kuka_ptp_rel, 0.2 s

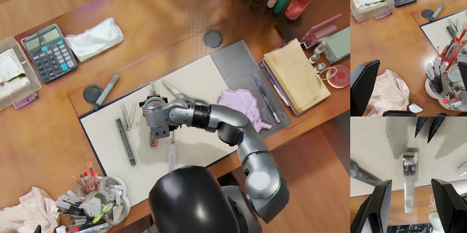R joints -69 -17 50 18 -67 -21 84, 336 -24 37, 42 -10 -90, 25 97 1, 40. L joints 54 65 96 -5 -50 46 -80, 147 357 254, 74 -36 -57, -42 -91 3, 82. Camera 107 15 944, 18 -8 -98, -42 -91 0

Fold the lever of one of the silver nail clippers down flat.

R: PTP_REL {A1 -0.09, A2 0.82, A3 0.71, A4 2.85, A5 -0.93, A6 0.08, A7 -2.17}
R: GRIP(34.1)
